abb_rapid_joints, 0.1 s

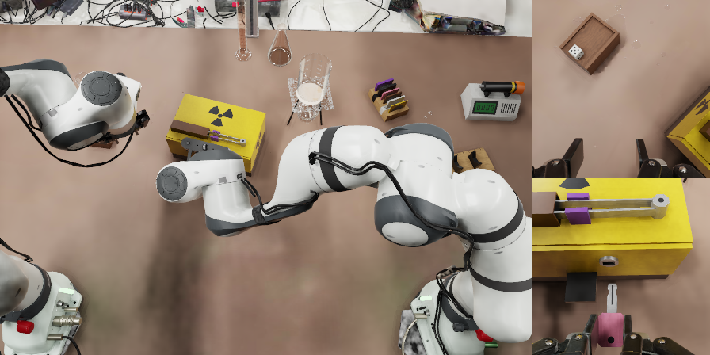R joints 63 40 10 -90 -44 123 112, 320 102 116, 46 -12 -88, -26 -96 0, 25. L joints -34 -18 -1 -153 29 140 -88, 388 328 221, 29 18 -94, 52 -85 0, 51. Camera -198 -30 1184, 44 -1 -90, 2 -100 2
T_ROB_R: MoveAbsJ [63.0,39.6,10.1,-90.3,-44.3,122.8,112.1], vmax, fine, tool0;
T_ROB_R: g_MoveTo 25.3;
T_ROB_L: MoveAbsJ [-33.9,-18.0,-1.3,-152.6,28.9,139.8,-87.7], vmax, fine, tool0;
T_ROB_L: g_MoveTo 50.5;

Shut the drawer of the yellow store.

T_ROB_R: MoveAbsJ [62.3,40.3,10.3,-89.6,-44.1,123.8,110.2], vmax, fine, tool0;
T_ROB_R: g_MoveTo 0.0;
T_ROB_L: MoveAbsJ [-33.9,-17.0,-1.4,-152.1,28.9,140.0,-87.8], vmax, fine, tool0;
T_ROB_L: g_MoveTo 50.2;
